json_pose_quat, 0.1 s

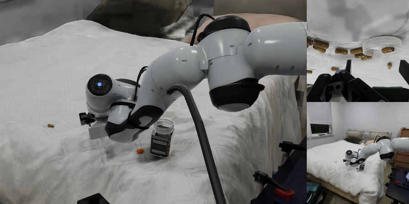R 841 -23 46, 50 -54 -68, 64 76 -13, 78. Camera -73 971 687, 52 -76 -39, -82 -57 0
{"arm": {"position": [0.841, -0.023, 0.046], "rotation": [0.354, 0.289, 0.869, -0.193], "gripper": 0.078}}

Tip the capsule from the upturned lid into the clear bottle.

{"arm": {"position": [0.850, -0.019, 0.022], "rotation": [0.364, 0.283, 0.866, -0.192]}}
